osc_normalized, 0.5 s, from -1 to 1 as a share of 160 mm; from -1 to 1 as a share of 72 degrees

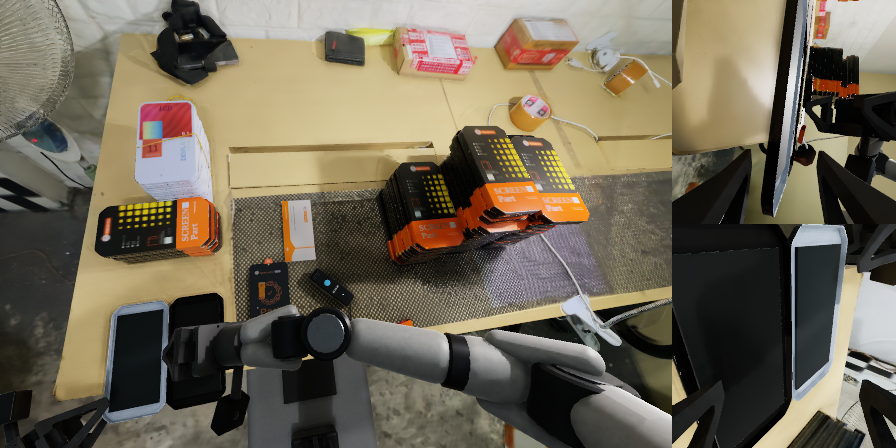R 252 207 54, -1 76 -65, -2 65 76, 84. L 184 353 8, 57 -80 -17, 11 -13 99, 42. Camera 264 40 583, 34 -17 -93, -12 -98 14

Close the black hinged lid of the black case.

[0.005, 0.005, -0.098, 0.000, 0.000, 0.000, -0.89, -0.008, -0.016, 0.105, 0.003, 0.003, -0.001, 0.07]
